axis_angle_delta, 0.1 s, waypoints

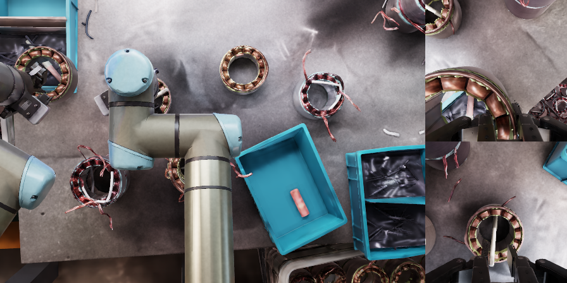R 658 -176 156, 0 0 -100, 86 51 0, 26. L 654 66 177, 0 0 -100, -76 65 0, 26. Camera 560 -254 1158, -1 -8 -100, 0 -100 8

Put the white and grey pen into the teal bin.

right position: 0.0 -0.4 -3.0; rotation: 0.38 -0.46 -0.80 0.1; gripper: 2.6
left position: -0.1 0.0 0.0; rotation: 0.13 -0.28 -0.95 0.1; gripper: 0.0
